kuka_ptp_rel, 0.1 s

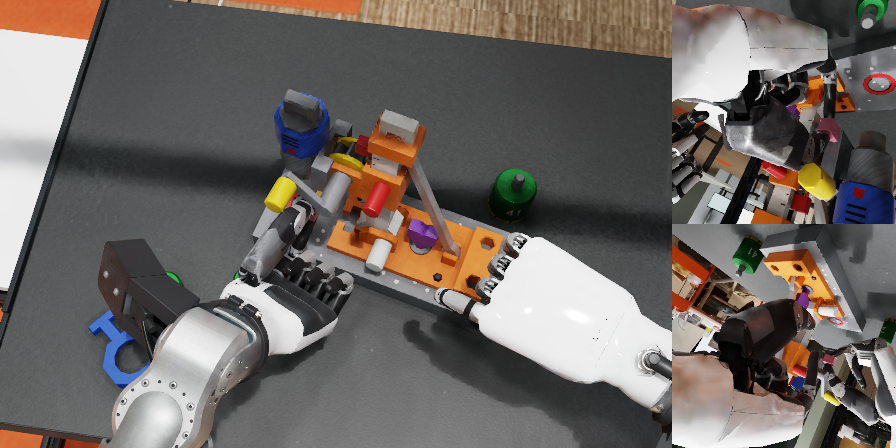R joints -53 -61 75 37 -58 -35 -67, 313 -99 130, 32 56 -76, 14 77 62, 28, tips 11 83 183, 0 126 183, -11 82 116, -28 85 117, -46 87 119. L joints -20 -1 -11 -4 -93 3 67, 391 30 113, 96 -27 -6, 6 -1 100, 13, tips 6 -88 181, -4 -119 178, -16 -84 118, -33 -83 117, -51 -87 118. Camera 93 -33 765, 40 6 -91, 14 -99 0

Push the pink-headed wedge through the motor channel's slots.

R: GRIP(34.8)
L: PTP_REL {A1 -0.10, A2 0.04, A3 0.07, A4 0.01, A5 -0.12, A6 0.03, A7 0.08}
L: GRIP(20.8)
L: SET_index({index_x 0.0, index_y -0.9, index_z 0.4})
